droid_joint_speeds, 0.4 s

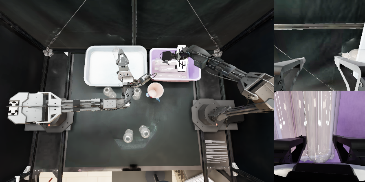R joints -55 4 24 -8 54 -50, 323 -274 76, 13 0 -99, 99 -2 13, 49. L joints 5 20 3 94 89 -22, 264 53 299, 100 4 0, 0 1 -100, 66. Camera -2 0 857, 18 -3 -98, 0 -100 3

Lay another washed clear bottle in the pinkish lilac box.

[0.00, 0.00, 0.00, 0.01, 0.00, -0.02, 0.07, 0.00, 0.00, 0.00, 0.00, 0.00, 0.00, 0.01]
